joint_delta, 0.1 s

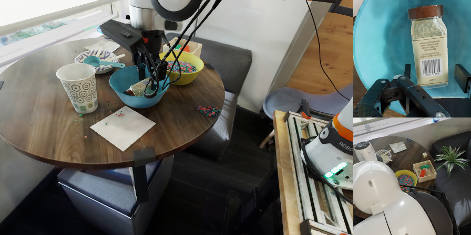R joints 9 17 -4 -114 -1 132 123, 600 58 46, 0 0 -100, 89 -46 0, 65. Camera 372 517 365, 19 -72 -67, -93 -34 10

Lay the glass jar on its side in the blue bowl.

R501490499510500478506499
